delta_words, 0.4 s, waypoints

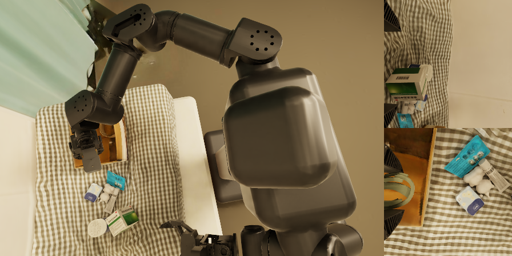R -400 811 83, -30 92 -24, -87 -37 -33, 52. L -122 776 -222, -97 24 -1, -2 -1 100, 94. Camera 953, 0 97 22, 100 0 0

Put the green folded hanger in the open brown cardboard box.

R left 5 down 52 away 2 tipnear 1 cw 4 tipleft 1 close 15
